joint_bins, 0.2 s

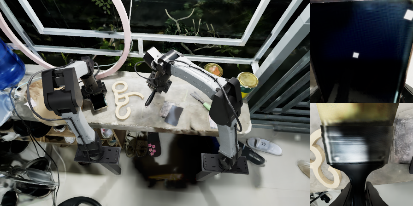R joints 49 117 110 -69 -4 70, 289 46 158, 10 23 -97, -34 -91 -25, 15. L joints 13 103 66 -52 0 -16, 304 368 43, 0 0 -100, 48 -88 0, 77. Camera -182 16 845, 50 3 -86, 7 -100 0

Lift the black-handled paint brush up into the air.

130 134 141 124 128 132 0 128 130 123 136 128 128 156
